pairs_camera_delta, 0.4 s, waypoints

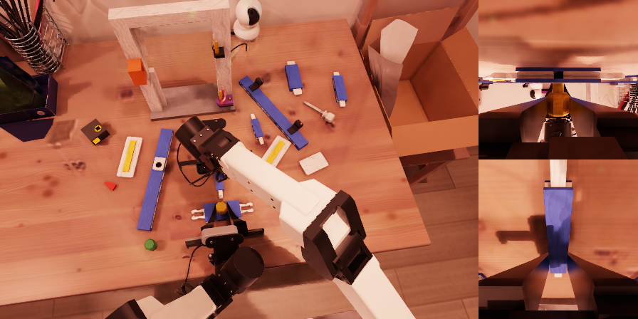R -58 6 797, -4 5 100, -99 12 -5, 20. L -41 118 725, -13 -72 68, -99 13 -6, 26. Camera 752, 0 -40 -91

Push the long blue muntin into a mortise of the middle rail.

R: position x=+0 y=+3 z=-3 rotation rx=-0.9 ry=+0.1 rz=-0.3 grip=-20 | L: position x=+2 y=+10 z=+11 rotation rx=-2.9 ry=+0.0 rz=+2.2 grip=-26
